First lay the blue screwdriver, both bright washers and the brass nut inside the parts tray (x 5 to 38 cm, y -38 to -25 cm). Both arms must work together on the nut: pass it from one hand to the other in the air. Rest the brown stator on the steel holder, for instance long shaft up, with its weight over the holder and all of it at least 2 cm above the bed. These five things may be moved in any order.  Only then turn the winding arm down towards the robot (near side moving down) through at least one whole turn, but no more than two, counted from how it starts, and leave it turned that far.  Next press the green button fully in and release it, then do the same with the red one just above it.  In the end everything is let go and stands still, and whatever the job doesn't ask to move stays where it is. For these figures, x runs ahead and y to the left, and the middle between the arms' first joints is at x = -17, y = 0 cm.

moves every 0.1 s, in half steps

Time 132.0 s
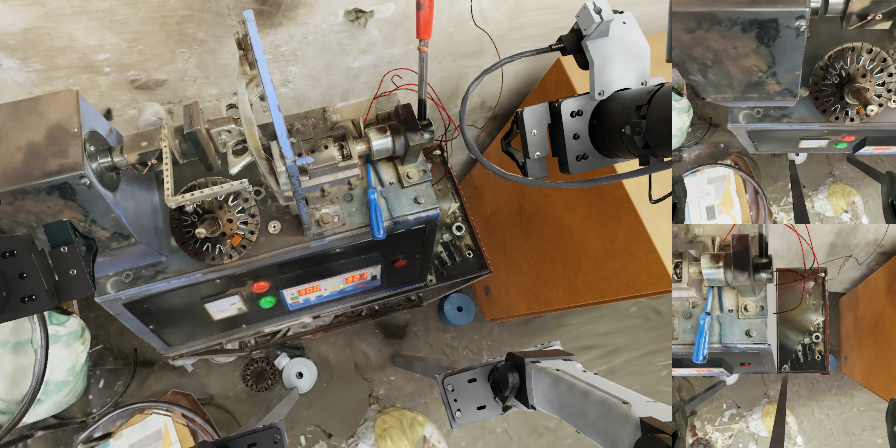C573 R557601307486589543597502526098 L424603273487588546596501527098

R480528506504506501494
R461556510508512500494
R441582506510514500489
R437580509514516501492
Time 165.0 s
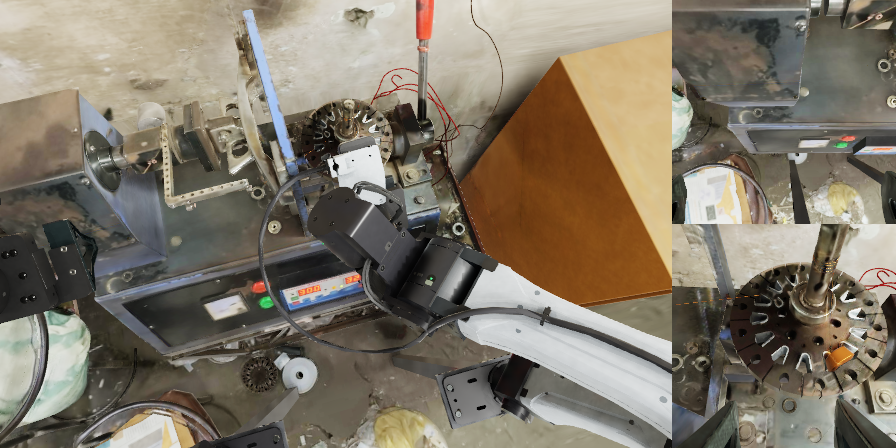C573 R503635304482558579596494526047 L424603273487588546596501527098

R487544405515538505500
R462546427515542505494
R444560443514544501500
R424552474516544501500
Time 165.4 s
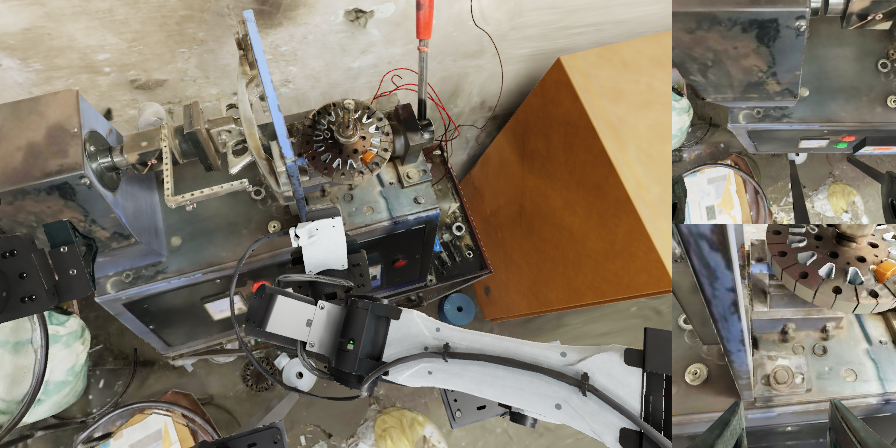C573 R493647290494557582598490514041 L424603273487588546596501527098

R410540489517540506500
R412534512517538506500
R415536525514532503500
R422546543509528504500
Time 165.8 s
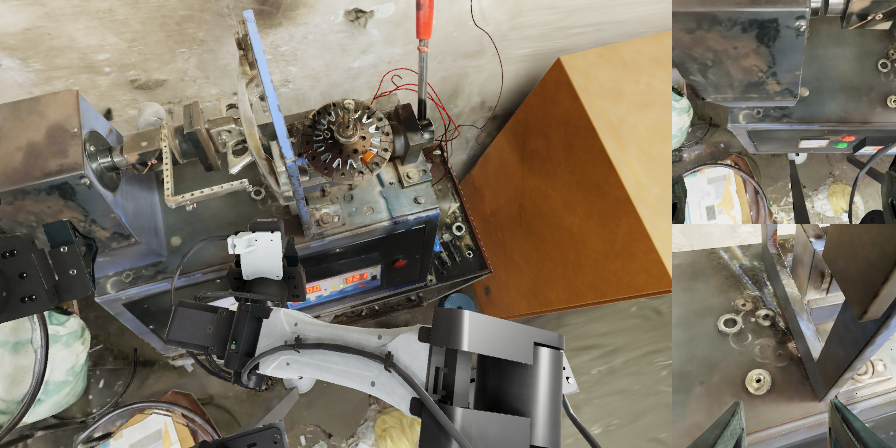C573 R474656291505554584600493498041 L424603273487588546596501527098

R429554557505524503500
R442560574501520504500
R453564588497518505500
R470556586497514505500
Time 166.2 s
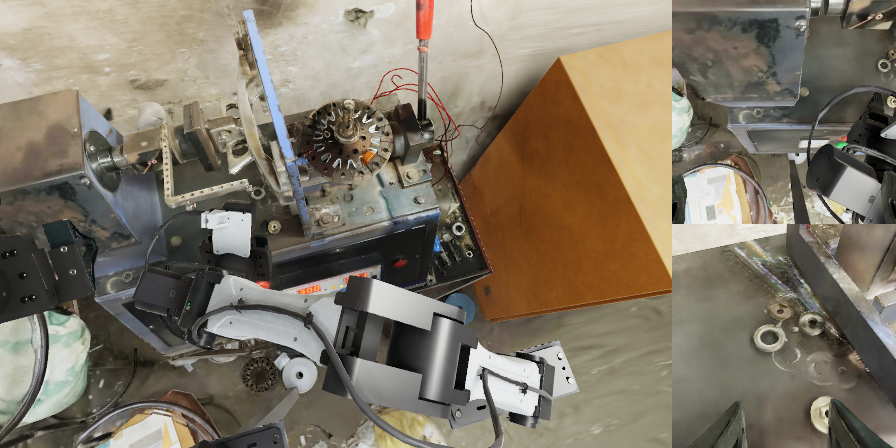C573 R464666302512555583599497487041 L424603273487588546596501527098

R474550574495508505500
R487538554498504502500
R493530543
R497520526
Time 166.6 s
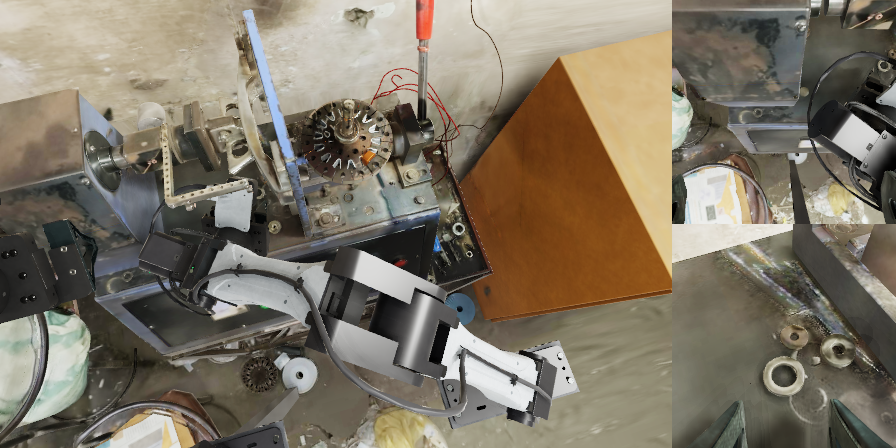C573 R463671312514556581599499484041 L424603273487588546596501527098

R495516513
R495514505
R496514499
R498514500
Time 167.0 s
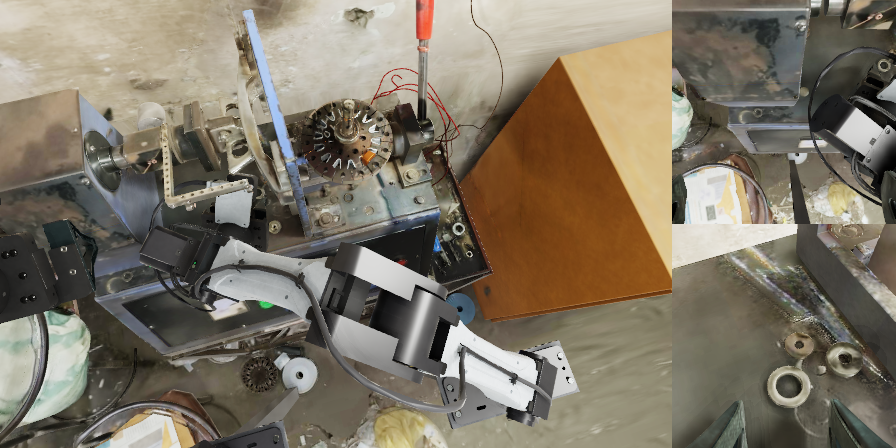C573 R462671313513556582599500484041 L424603273487588546596501527098

R498514500
R500512500
R500506500
hold
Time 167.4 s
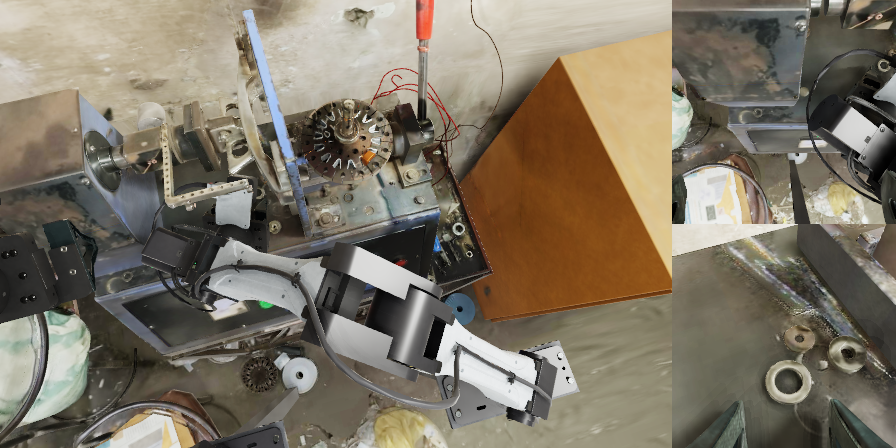C573 R462673313514556581599498484041 L424603273487588546596501527098

hold
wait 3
R506504511500502498500
R509508524
R512512531
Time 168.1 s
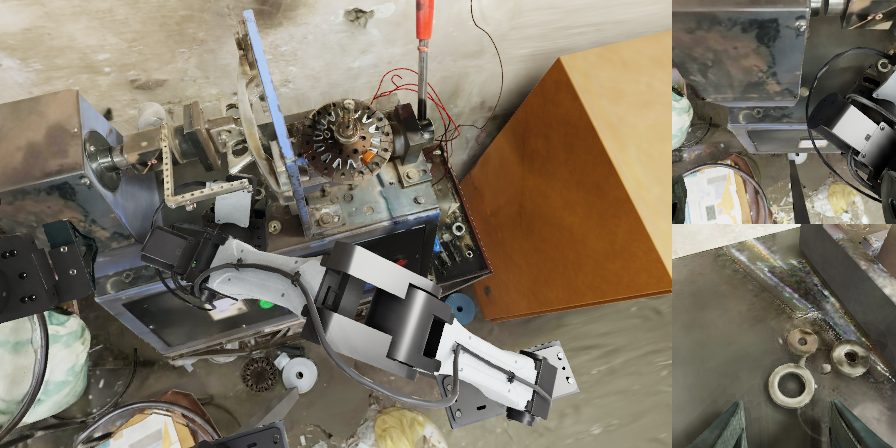C573 R462673314514556581599498484041 L424603273487588546596501527098

R515518534
R511520527
R507526516
R505526505
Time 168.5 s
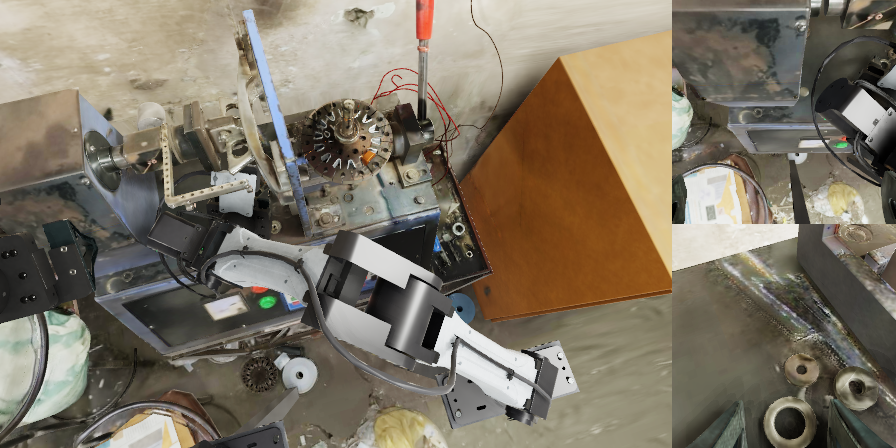C573 R463674318515556582599498483041 L424603273487588546596501527098

R506522501
R508516500
R510516500
R511516498
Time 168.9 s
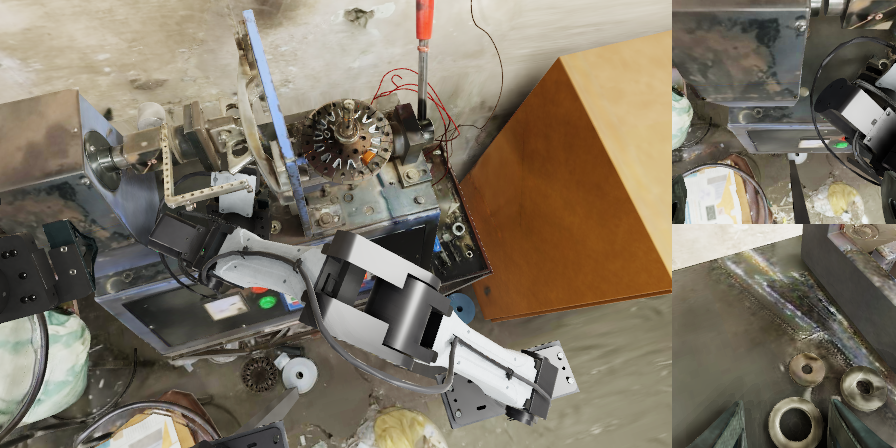C573 R462675319514555583599500484041 L424603273487588546596501527098

R511514498
R511514496495502497500
R511514496493500494500
R511514496495500497500
R509512496495500497500
R509512496495500497460
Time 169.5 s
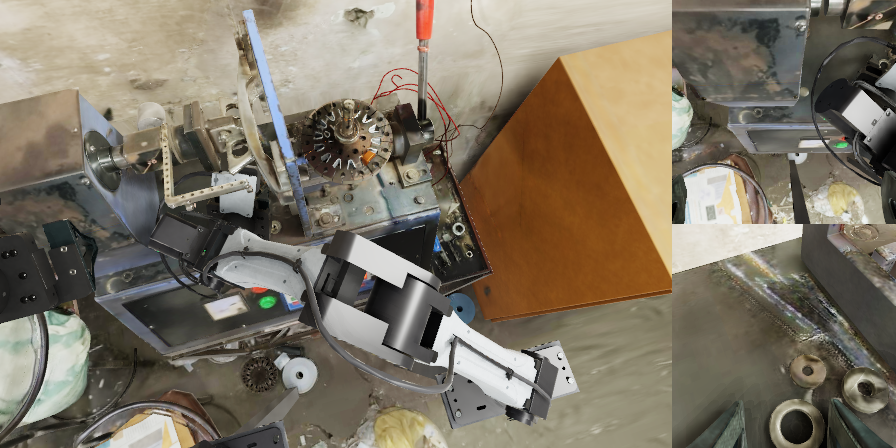C573 R462675319514554583599500483032 L424603273487588546596501527098

R509510496493500496460
R509510496493500494478
R509510496495500497478
R509510496495500495478
R509510496493500496490
R509510496493500496490
R509510496493500494490
R509510496495500495490
R509510496495500495490
R507480495498502498490
R503450496502502500490
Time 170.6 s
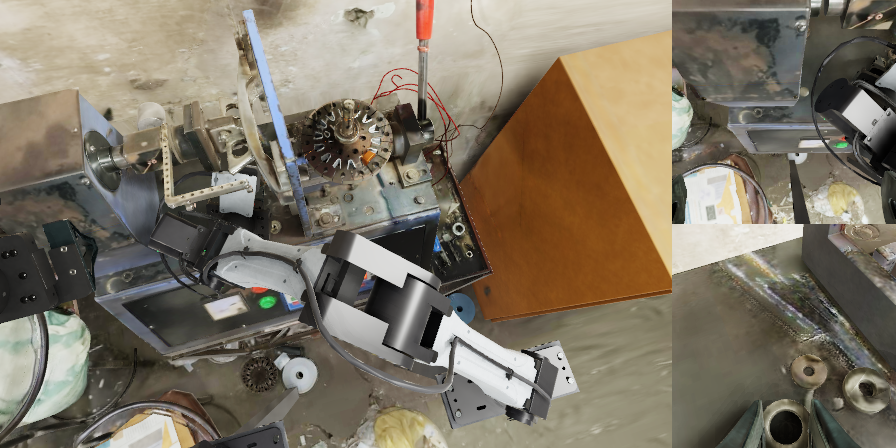C573 R462675319514554583599500483023 L424603273487588546596501527098

R503450496
R499452496
R494452501503502505490
R491452502505502507490
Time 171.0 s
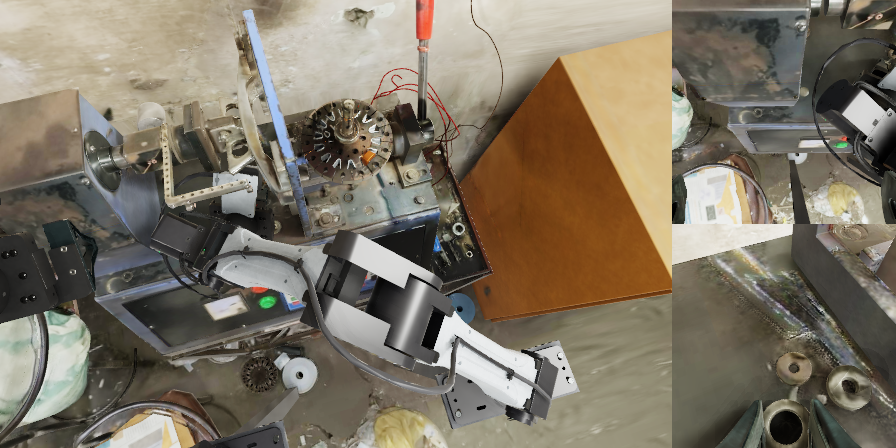C573 R464674318516555582599496483023 L424603273487588546596501527098

R489452502506502509490
R487454503506502509490
R491448476509504508490
R494444450512506509490
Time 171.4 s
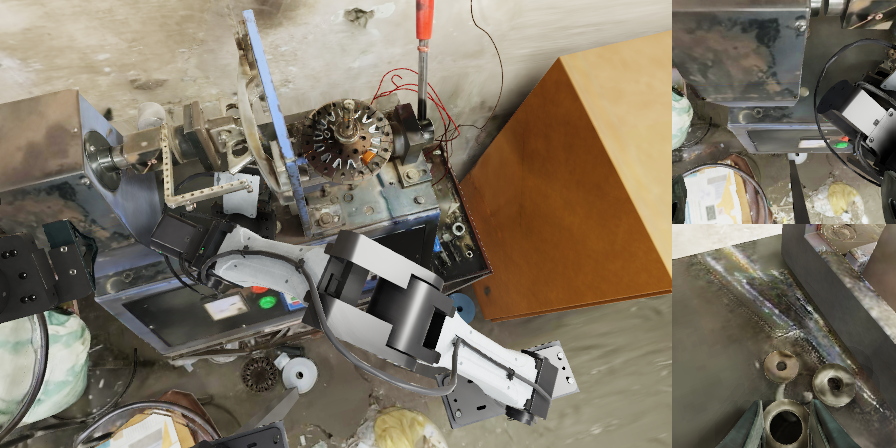C573 R466674318518556581598494482023 L424603273487588546596501527098

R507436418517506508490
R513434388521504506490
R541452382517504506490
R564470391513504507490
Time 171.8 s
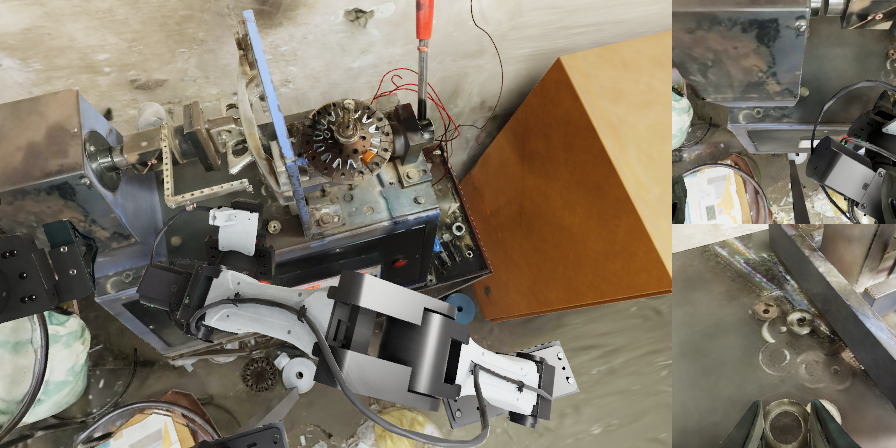C573 R468667299516555582598498482023 L424603273487588546596501527098

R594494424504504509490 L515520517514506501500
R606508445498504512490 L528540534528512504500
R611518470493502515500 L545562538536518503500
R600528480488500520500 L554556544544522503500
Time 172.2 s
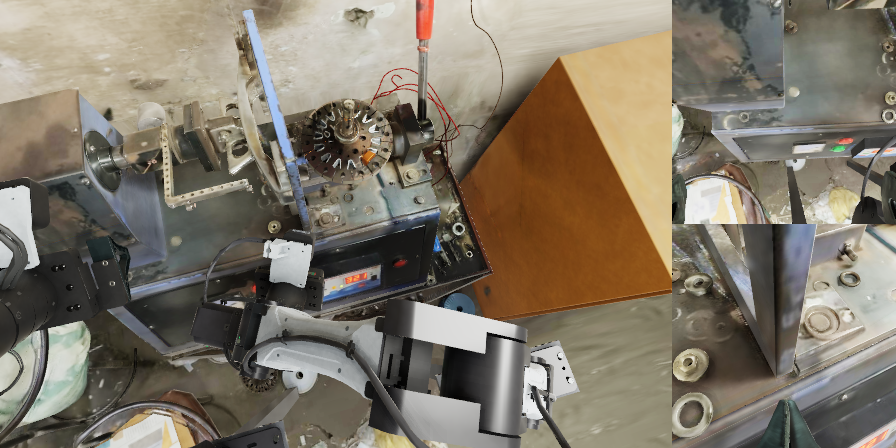C573 R488668289517557580598496481000 L429615274490585551598499521098

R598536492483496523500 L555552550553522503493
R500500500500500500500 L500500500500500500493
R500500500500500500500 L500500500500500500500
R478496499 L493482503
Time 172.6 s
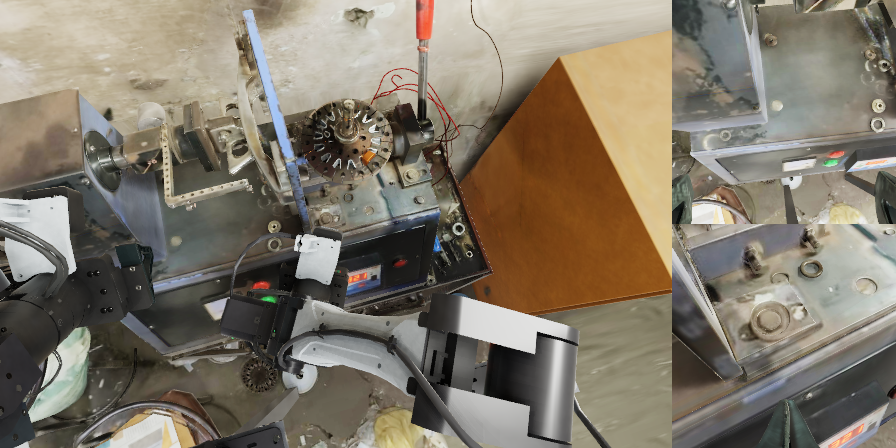C573 R495669289517562577598499479000 L432619276492582557599498516092

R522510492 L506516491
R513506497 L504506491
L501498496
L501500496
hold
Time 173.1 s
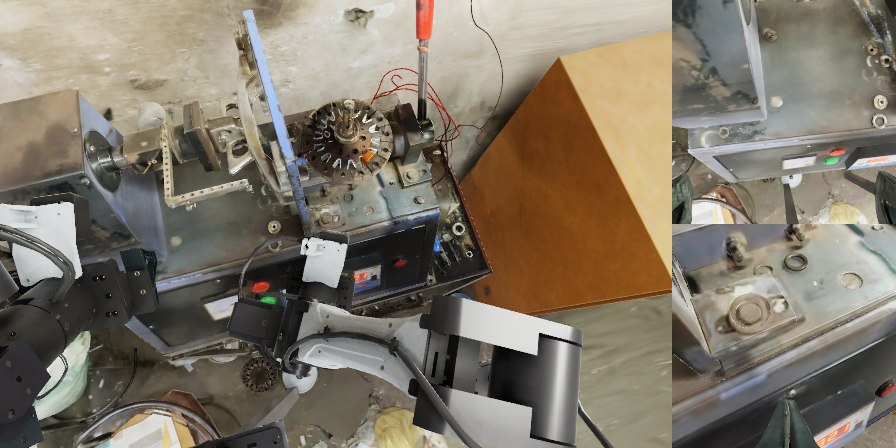C573 R497671288518562576598497480000 L432620275492582557599498516092

R467496503514488503519
R431492508524476503519
R399490503532464503530
R384496498535458499518
